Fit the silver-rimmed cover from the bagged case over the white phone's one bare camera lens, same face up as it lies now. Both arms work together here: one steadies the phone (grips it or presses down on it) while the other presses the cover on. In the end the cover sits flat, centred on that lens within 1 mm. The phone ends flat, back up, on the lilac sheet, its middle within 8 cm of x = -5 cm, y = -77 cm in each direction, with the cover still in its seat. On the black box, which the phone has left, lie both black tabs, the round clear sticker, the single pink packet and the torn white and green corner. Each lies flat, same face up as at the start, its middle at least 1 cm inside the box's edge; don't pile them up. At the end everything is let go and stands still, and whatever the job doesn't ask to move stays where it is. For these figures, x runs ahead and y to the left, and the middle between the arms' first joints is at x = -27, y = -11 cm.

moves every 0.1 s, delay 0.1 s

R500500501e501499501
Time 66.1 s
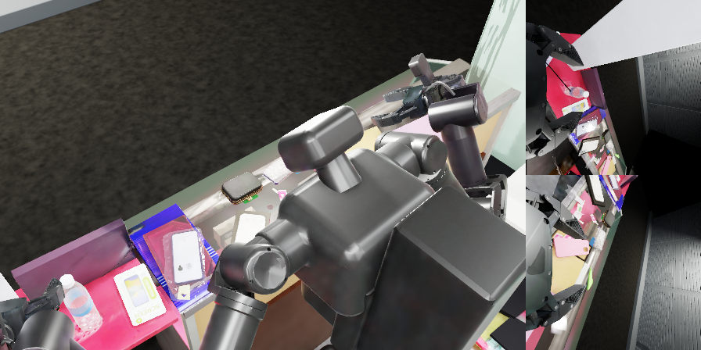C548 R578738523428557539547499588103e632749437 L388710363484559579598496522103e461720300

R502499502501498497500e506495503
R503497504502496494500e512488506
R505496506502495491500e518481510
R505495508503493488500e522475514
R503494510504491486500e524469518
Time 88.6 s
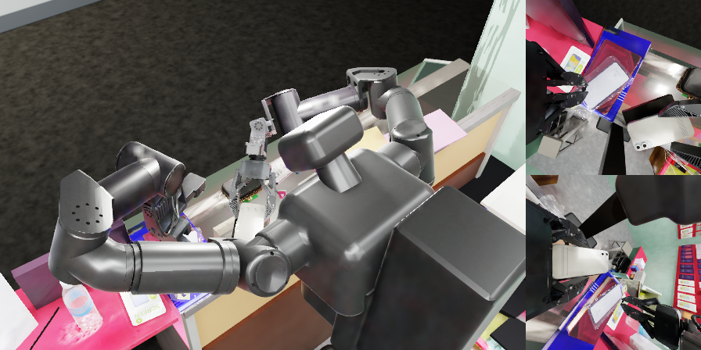C548 R489768445489564424401500514074e580713508 L445768413500600499587500451013e426663353

R499490500 L500494502
R500495500 L500498501
R500498500
R500498500 Le502495500
R500498500 Le502495500
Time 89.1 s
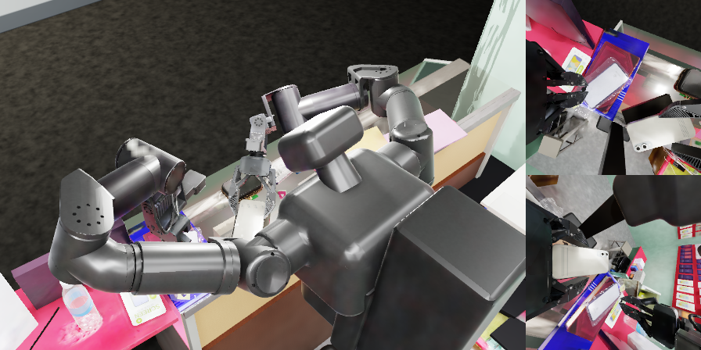C548 R489766445489564424401500514074e581712509 L445767413500600499587500451013e427662352

R499498500
R499498500
hold
hold
hold
hold
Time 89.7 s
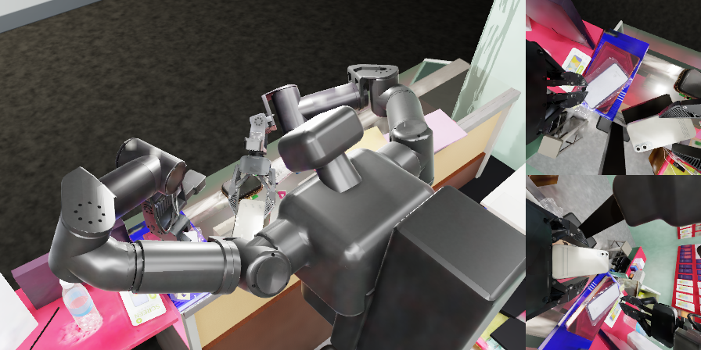C548 R489766445489564424401499514074e581712509 L445767413499600499587500451013e427661352

hold
R500500502e501499500
R501502510500504499490e507497500
R502505521500509499490e516495501
R504507533500514498490e526493500
R506508542500518498490e533491499
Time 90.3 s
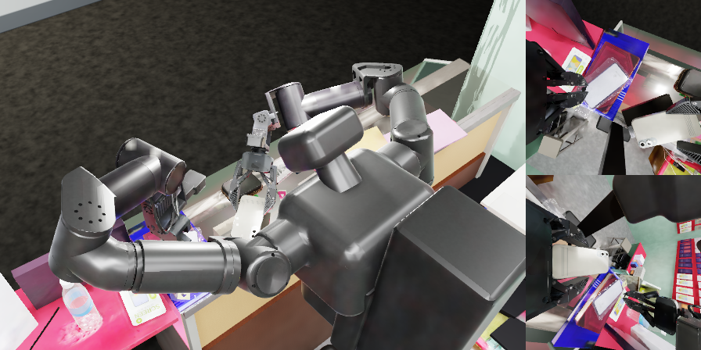C548 R489767452481563425403500525074e587710509 L445767413499600499587500451013e427661352

R509509553501522498490e540489496
R515510562501526497490e546487493
R521509570500529497490e551485489
R529508576500532498490e554484483
R537508582501534498490e557484477
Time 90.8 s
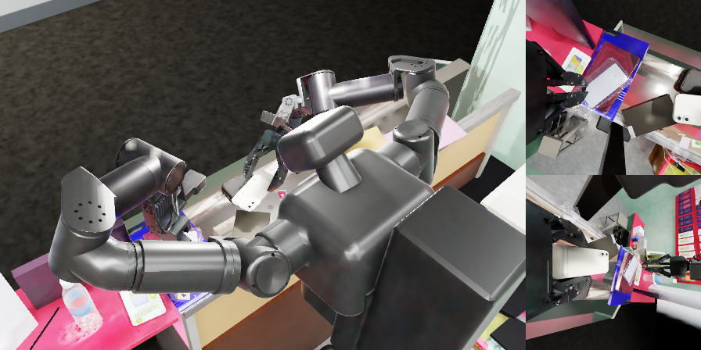C548 R496770483451564441425503566074e609704504 L445767413499600499587500451013e427661352

R547506586502537498490e557484470
R558505587502539499490e557484464
R570503585502540499490e555484457
R581503580502540499490e550486452
R590502573502540499490e546488447
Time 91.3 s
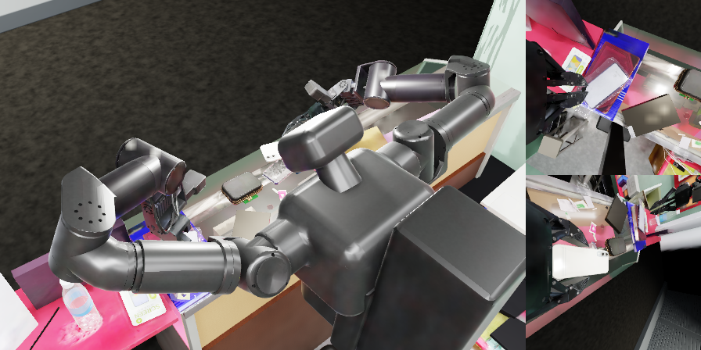C548 R525772527426566488484500599074e635696486 L445767413499600499587500451013e427661352

R598500564502541500490e541491442
R605499554502541501490e535493439
R609501540501539501490e529495438
R609502528501538500490e522497439
R606502517501536500490e516498441
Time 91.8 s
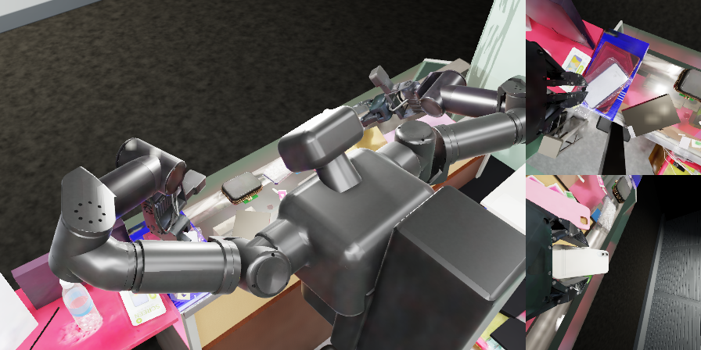C548 R577771553436565541552498585074e652693458 L445767413499600499587500451013e427661352

R599503505500533501490e511499444
R591504496500530501490e506501449
R581505489500526501490e503502454
R568505485499522501490e500502460
R554505486499518501490e499502469
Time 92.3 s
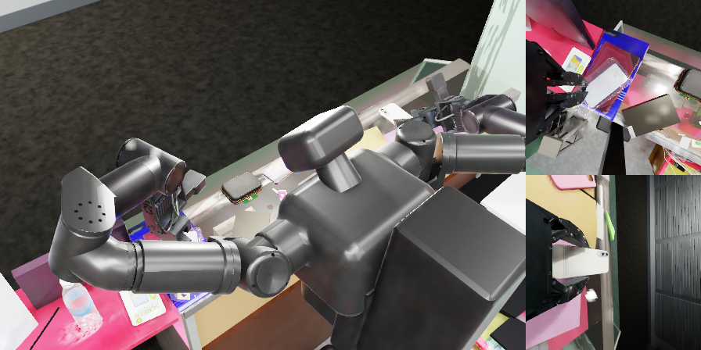C548 R620773552463564567587499549074e656693435 L445767413499600499587500451013e427661352

R538504488500513500490e498502477
R522503491500508500490e499501486
R508502495500503500490e499500494
hold
hold
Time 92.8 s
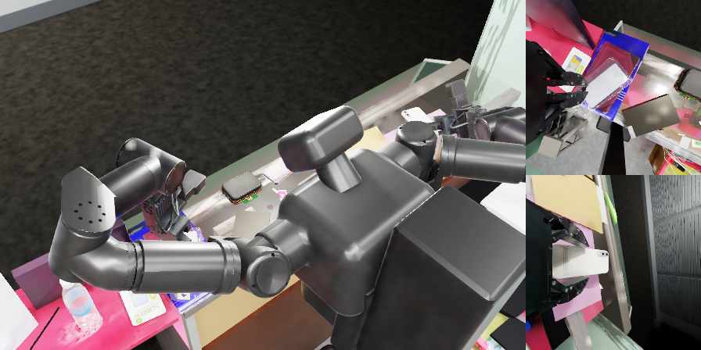C548 R631774549471564572593499538074e656693427 L445767413499600499587500451013e427661354

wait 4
L503501503e500499504
L511504511500501500490e501495518
L523508521501502500490e502491535
L535513528501503501490e504491552
L546518531e507496565
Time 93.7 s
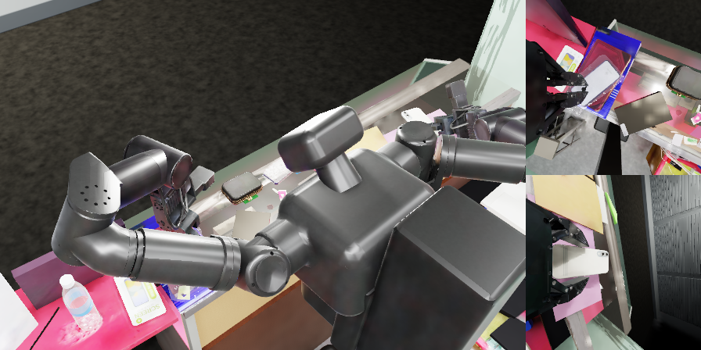C548 R631774549471564572593499538074e656693427 L454769421499600502587502450013e428659365

L556522530e510503571
L560523526498500499490e513510570
L558522519e515514562
L548518512498500499490e514515549
L532512504e510511531
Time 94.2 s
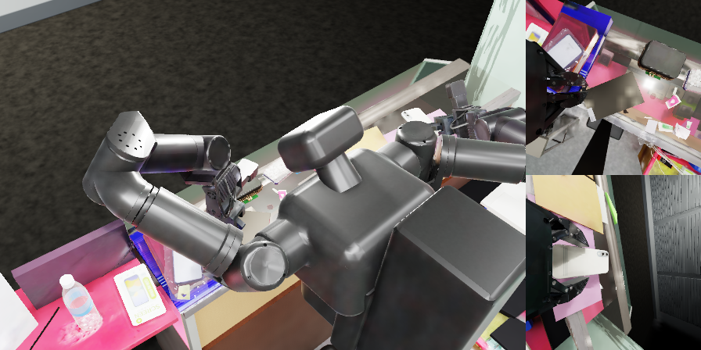C548 R631774549471564572593499538074e656693427 L480778433499600500587501451013e433661392

L514506501e505506514
L504502500
hold
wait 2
R501506500 L501502501
R501511499 L500504501
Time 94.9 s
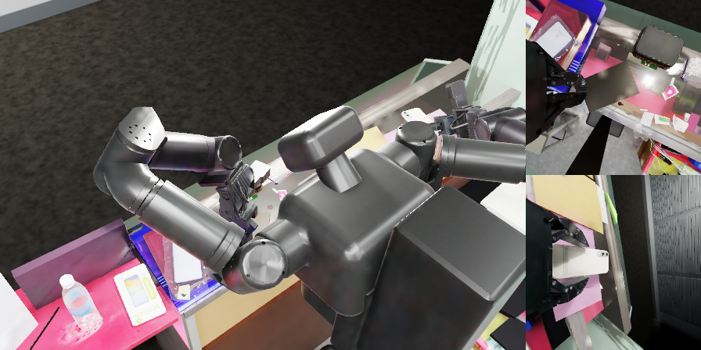C548 R631774549471564572592499538074e656694427 L484780433500600500587500451013e435663398

R502515498 L500505501
R501515499 L500505500
R502515499 L500506500
R501515499 L499506499
R502515499 L499506499
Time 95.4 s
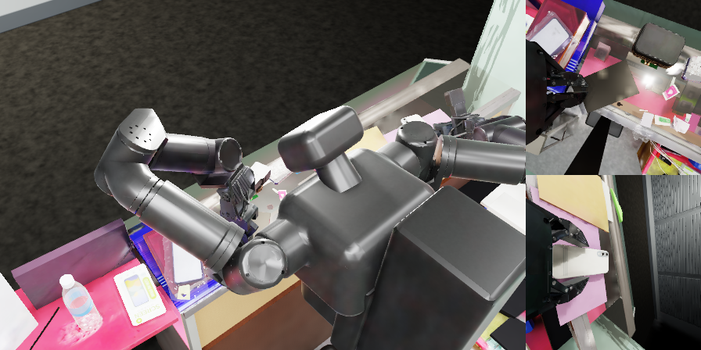C548 R632782548472564571593499538074e656697428 L484782434500600500587500451013e435664399

R501511500 L499504500
R500508501 L499504500
R499508501 L499505500
R500505501500500501519 L500504499499499500514
R501502501500500501519 L500502499499499500509
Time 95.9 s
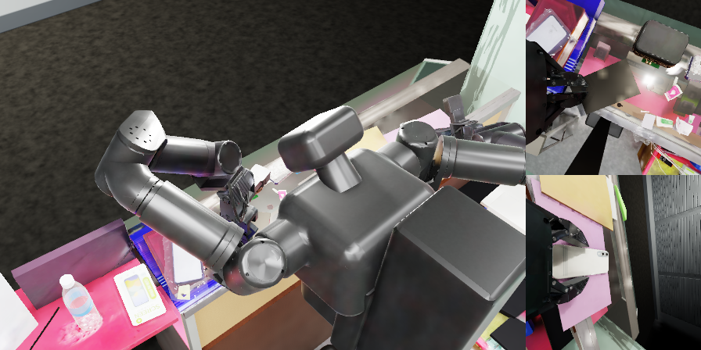C548 R632786547471563572592499538075e656699429 L484784434500600499587500451014e434666399

R501502501500500500517 L499501500500500500507
R500502500499500500508
hold
hold
hold
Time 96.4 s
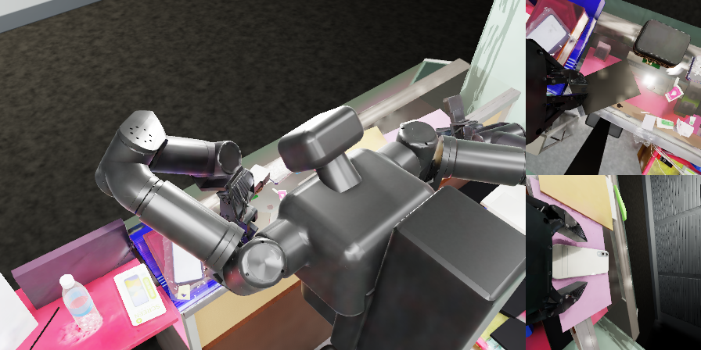C548 R632786548471564571592500538093e656699429 L484784434500600500587500451021e434666399

hold
R500494500 L500496500
R500488500 L500492500
R499484500 L500489501
R500484500 L500489502
R500484500 L499489502
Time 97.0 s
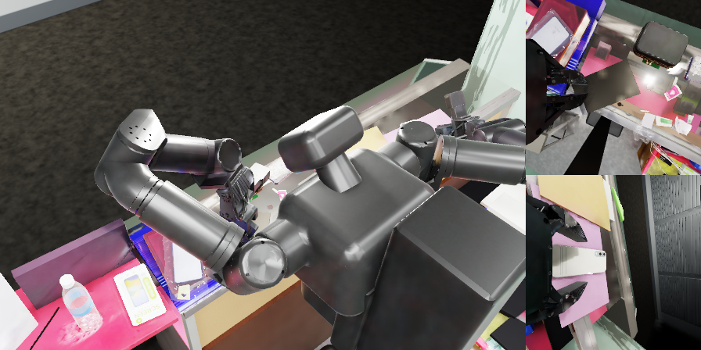C548 R632781548471564571593500538093e656697428 L484782433500600499587499451021e435664398

R500484499 L499489502
R499485499 L499489502
R499488499 L500491501
R499487500 L500491501
R500486499 L500490501
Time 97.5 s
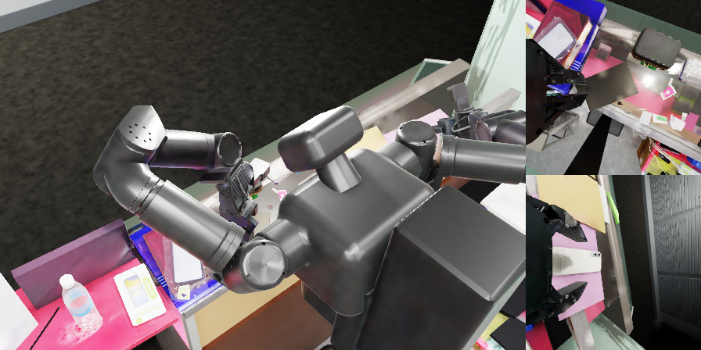C548 R632774548471564571593500538093e656693426 L484777433500600499587499451021e435661397

R500484500 L499489502
R500485499 L499489502
R499484499 L499489502
R499484499 L499488502
R499484500 L499488502
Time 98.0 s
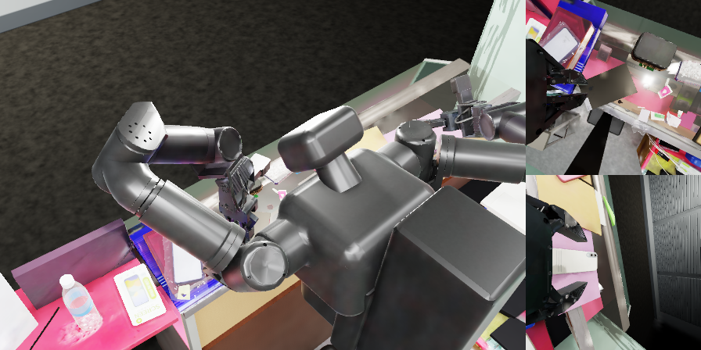C548 R632767548471564571593500538093e655689425 L484773433500600499587499451021e436658395

R500488500 L499491502
R500494499 L499495502
R499498499 L500497502
L500498501
L500498501
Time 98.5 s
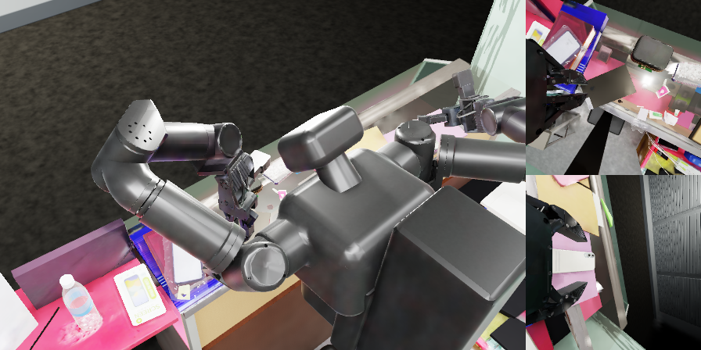C548 R632764548471564571592500538093e655688424 L484771433500600499587500451021e436657394

hold
L499499501
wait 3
L496499501e501497498
L484499500501499502500e500492491
L466498498503497504500e499486479
L453496495504496504500e498481466
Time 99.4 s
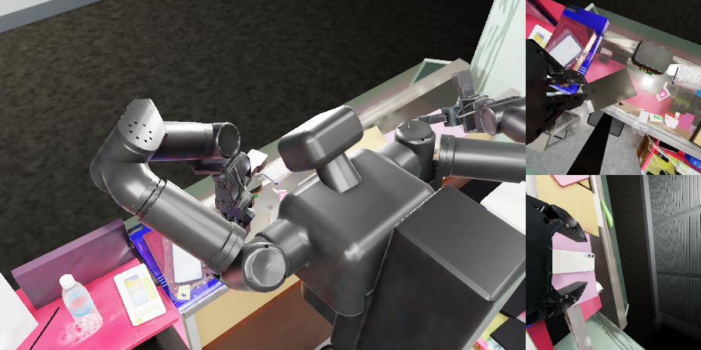C548 R632764548471564571592500538093e655688424 L478770433498600501588502452021e436654388

L444492491505495504500e499479455
L441488487506495503500e501479447
L444486481506496501500e502482440
L452485477506496499500e504487436
L463485474506497497500e506493435
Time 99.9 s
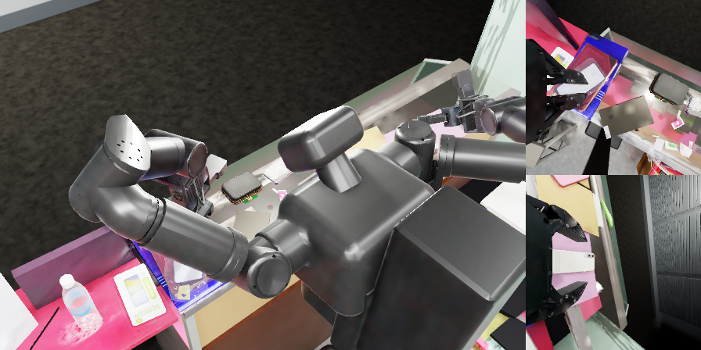C548 R632764548471564571592500538093e655688424 L451766425495599509590508457021e437647365

L475487474506500496500e507500436
L487490476506502494500e507507440
L498494480506503493500e506513446
L505496484506504493500e505515454
L510497489505504493500e504515464
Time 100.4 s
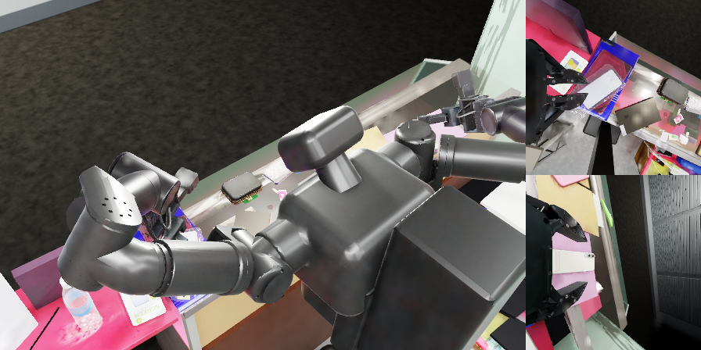C548 R632764548471564571592500538093e655688424 L446762413506598517588503453021e439648339

L509498493503504495500e503513475
L507499497502503497500e501509485
L504500499e501504493
hold
hold
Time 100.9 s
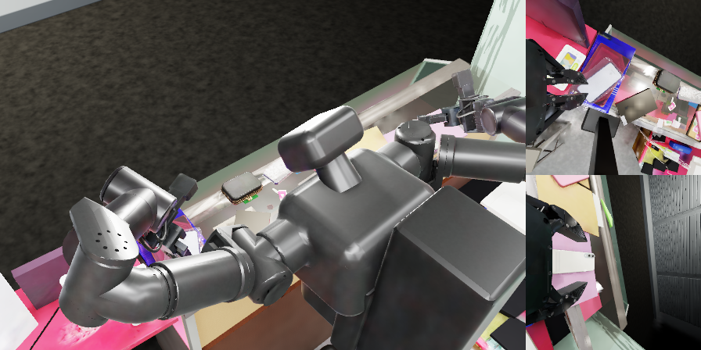C548 R632764548471564571592500538093e655688424 L448762411511597520586500449021e440652331

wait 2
R496501501500499500500e500502501
R482504503500495500500e501504507
R460507505500489501500e503508516
R437510506500482502500e504511525
R420511505500477502500e503514534
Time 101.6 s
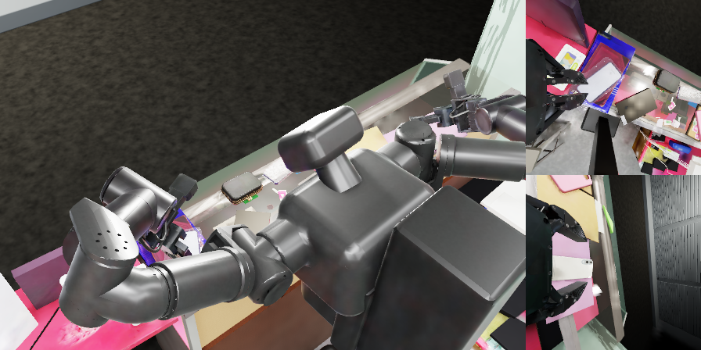C548 R619766549461564566586500550093e655690431 L448762411512597520586500449021e440652331

R405511500500473502500e502516542
R393509492500468502500e499516548
R387507483500464501500e494516554
R385504473501461499500e489515559
R386500462503459498500e483512562
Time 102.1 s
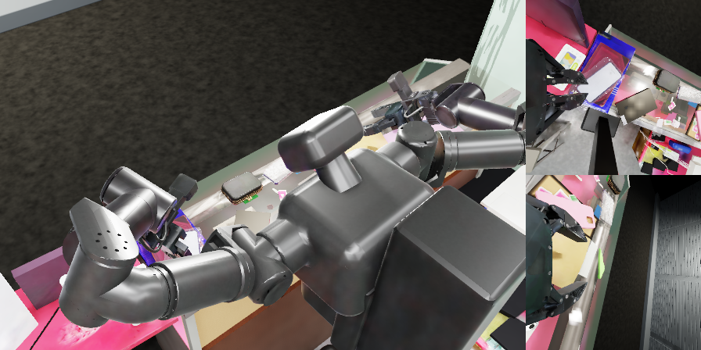C548 R568771543431564534545501589093e653696453 L448762411512597520586500449021e440652331

R392498451505457497500e477508563
R402498442506456495500e470504563
R414497436508455493500e464500562
R429498434510455491500e458494559
R444500435512456490500e453488555
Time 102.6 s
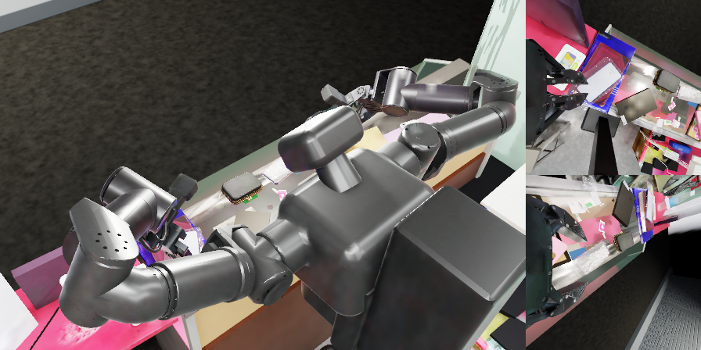C548 R522771513432572486469489594093e638697483 L448762411512597520586500449021e440652331

R458502439514457489500e449484549
R472506444514459487500e447480543
R484504456517462487500e446474536
R491504466518464487500e446472528
R498505474518467486500e448471521
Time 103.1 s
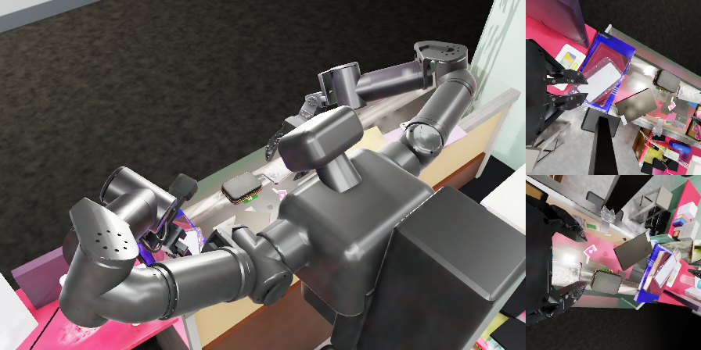C548 R510774488467590471413483547093e613688502 L448762411512597520586500449021e440652331

R502504484518471487500e450472515
R504503490517474489500e456473509
R505502496516478490500e461475504
R505500499514482491500e466478501
R504499502512486492500e472482499
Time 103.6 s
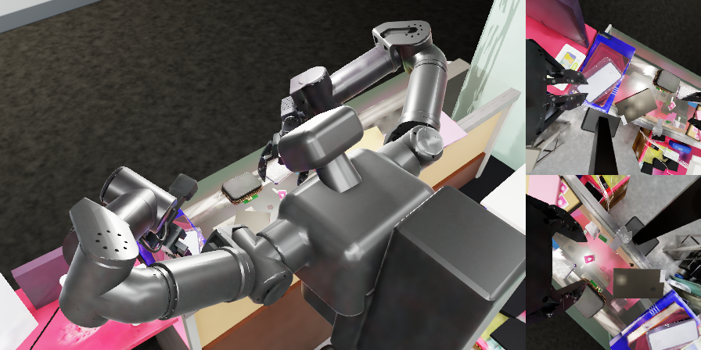C548 R512776483494599491400495503093e593677508 L448762411512597520586500449021e440652331

R503499503509489494500e480486499
R502499502505494497500e489491499
R501499501502497499500e496496499
hold
hold
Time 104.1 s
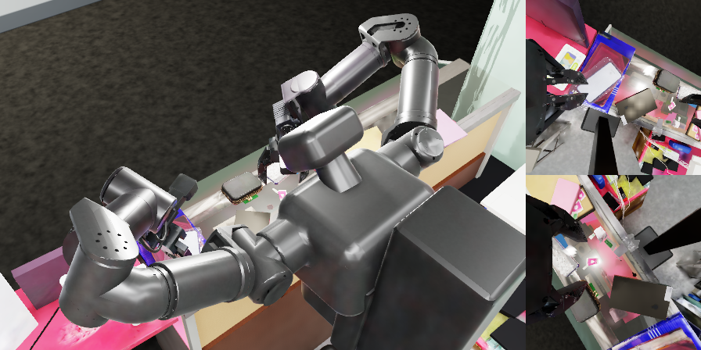C548 R513775483500600499400500493093e586672508 L448762411512597520586500449021e440652331

hold
hold
R501506500501500500460
R501512499501500500460
R503516497500500499460
R503517497499500499467
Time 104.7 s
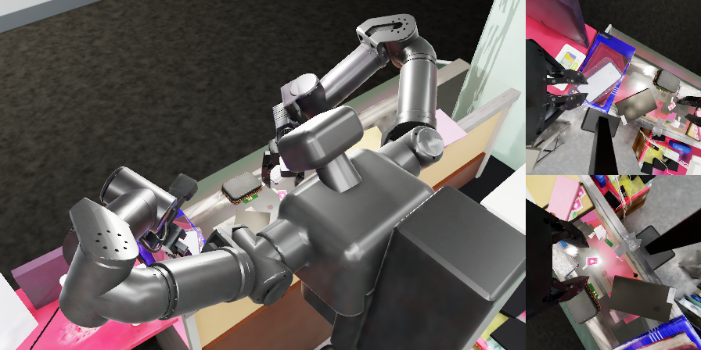C548 R513779483500600500400500492056e585673508 L448762411512597520586500449021e440652331

R502513498499500500481
R501512500500501500489
R500514500
R501513500
R501510500
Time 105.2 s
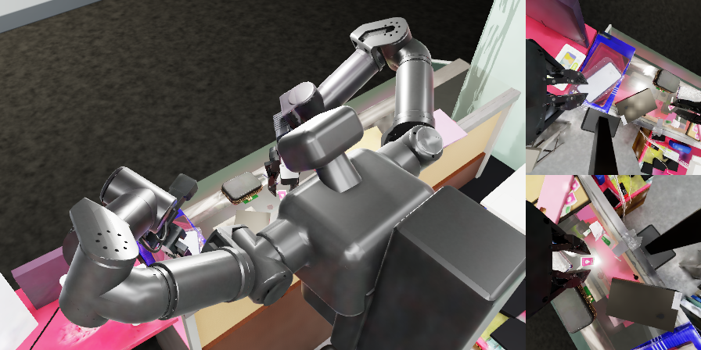C548 R513785482500600500400500492038e582676509 L448762411512597520586500449021e440652331

R500509501
R500509501
R501508500
R501505500500500500479
R500503501500500500479
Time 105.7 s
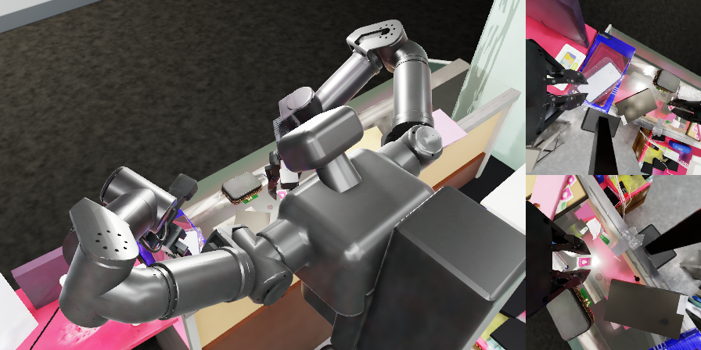C548 R513788482500600500400500493033e581677509 L448762411512597520586500449021e440652331

R500501500500500500483
R500501500500500500493
R500501500500500500494
R500501500500500500494
R500495500500500500504
R500489500500500500490
R500484500500500500504
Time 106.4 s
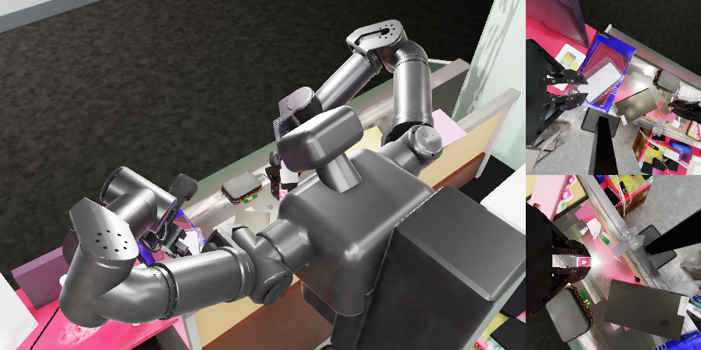C548 R514787483501600500400501492023e581677509 L448762411512597520586500449021e440652331

R499483500
R498483500
R498483500
R498483500
R499486500
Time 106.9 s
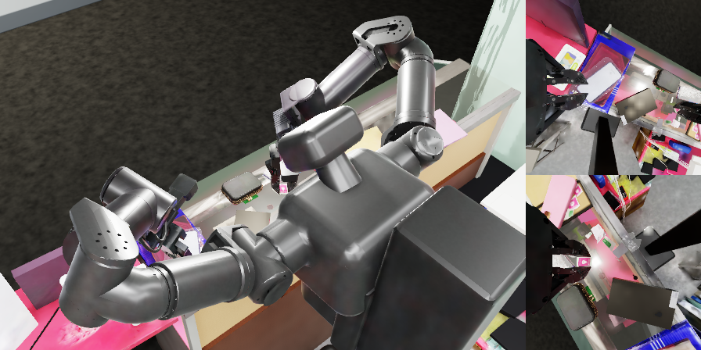C548 R514779483501600500400501493023e584674508 L448762411512597520586500449021e440652331

R499492500
R499496499499500500490
R500498499
R499499501500500501504
hold
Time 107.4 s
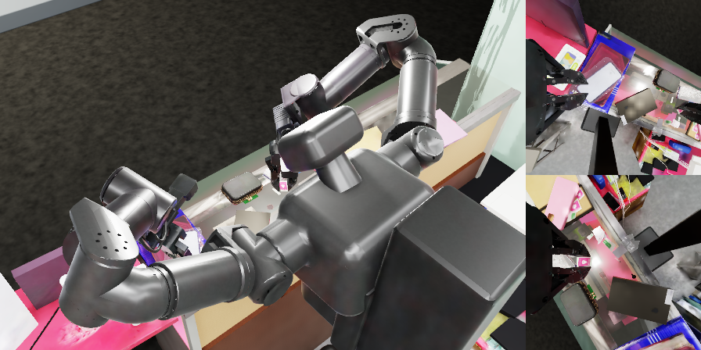C548 R513777483500600499400500492023e585673508 L448762411512597520586500449021e440652331

hold
R500499500500500500490
hold
R493499496500502500504e492498500
R477498486500505501500e471495499
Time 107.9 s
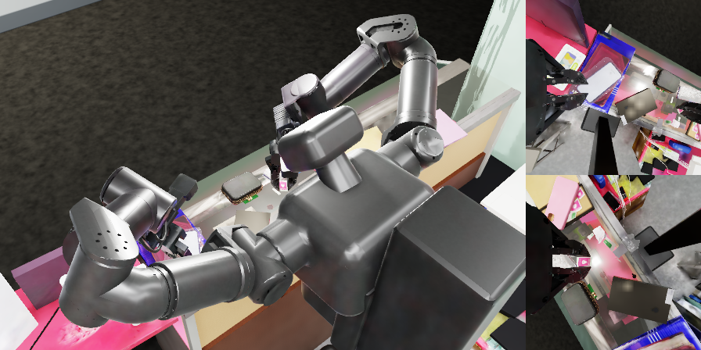C548 R513777482500600499400500494023e580672507 L448762411512597520586500449021e440652331

R458498472500507502500e447493496
R451499458500507501490e430494490
R455501449500506500490e427498484
R468503450501505499504e437501481
R482502464e458503485
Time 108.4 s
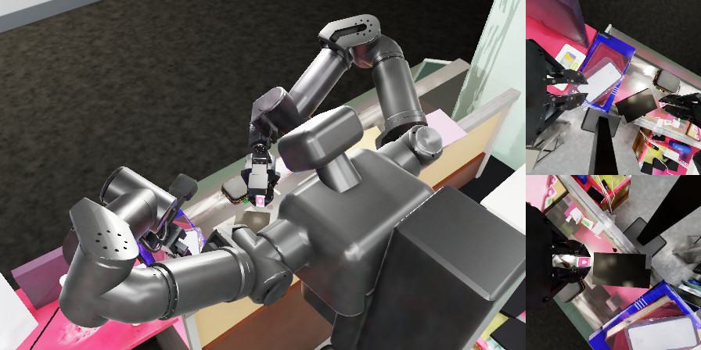C548 R494777463500600499400500508023e558670503 L448762411512597520586500449021e440652331

R492501482e482502493
R497500496500500500490
R499500500
R499500500500500500504
hold
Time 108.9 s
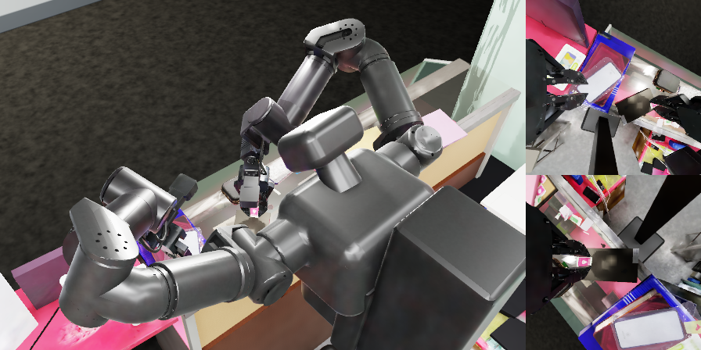C548 R492777459500600500400500508023e550671500 L448762411512597520586500449021e440652331

R499505499500500500490
R499509499
R500511500500500500504
R501510501
R501509501
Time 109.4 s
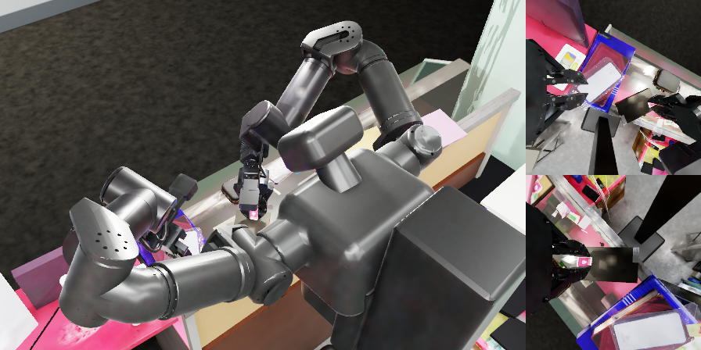C548 R492781458500600500400500508023e549672500 L448762411512597520586500449021e440652331

R500507500500500500490
R500506500
R500505500500500500504
R500504501500500499514
R500502501500500500509e501506502
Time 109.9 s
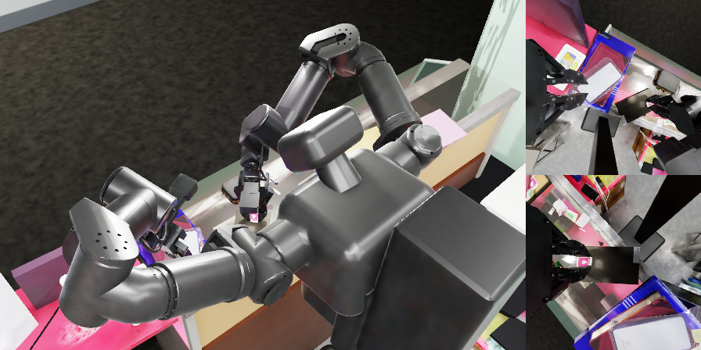C548 R492783458500600500400500508025e548674500 L448762411512597520586500449021e440652331

R500501500500500500507e502506503
R501501498
hold
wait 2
R500494500
R500488500
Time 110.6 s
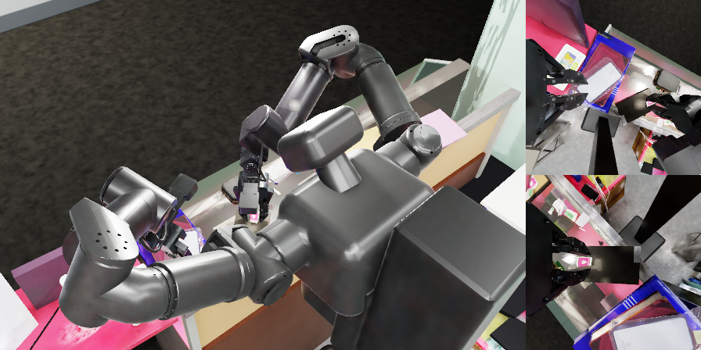C548 R492783458500600499400501508031e548675501 L448762411512597520586500449021e440652331

R499484501
R499485501
R499491501
R500496501
hold
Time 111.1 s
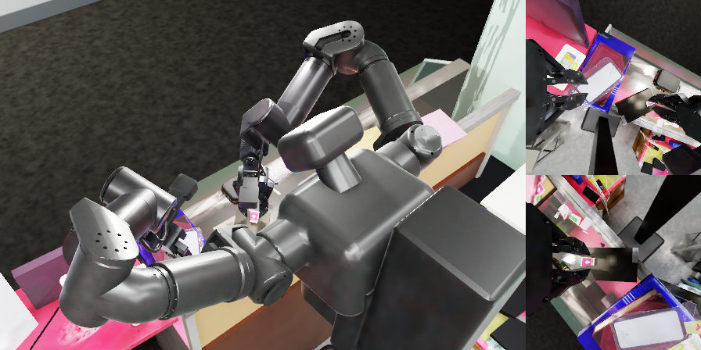C548 R492778458500600500400500508031e550672501 L448762411512597520586500449021e440652331

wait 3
R501500501500502500500e501500500
R502502503499505500500e502498500
R503503506498510500500e504495500
R505503512498514500500e506493500
R506503517499518501500e508491500
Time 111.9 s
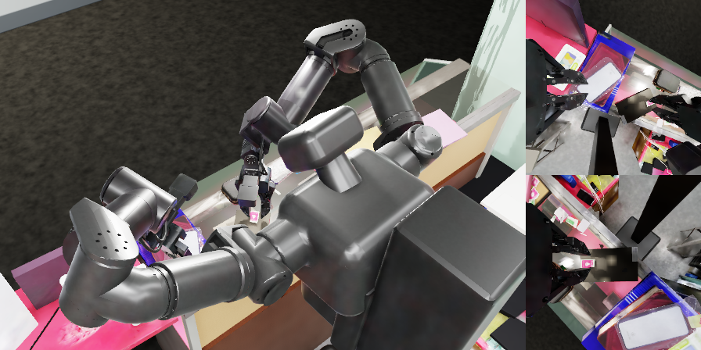C548 R493779459500600496402501520031e551670501 L448762411512597520586500449021e440652331

R509503519500521501500e508490500
R511502521501522500500e508489499
R512500522501522499500e508489499
R512499523502521499500e509490499
R512498522503519499500e508491499
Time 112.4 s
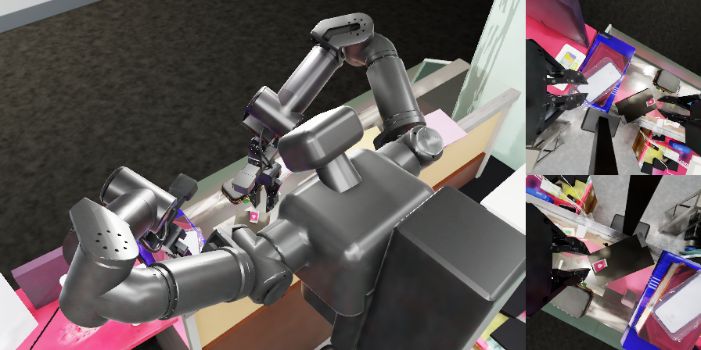C548 R499780468499600496416501555031e555666501 L448762411512597520586500449021e440652331

R512498518503516499500e507492499
R510498514503513499500e506494499
R506499510502508500500e504496500
R502499505501503500500e502498500
R501500502
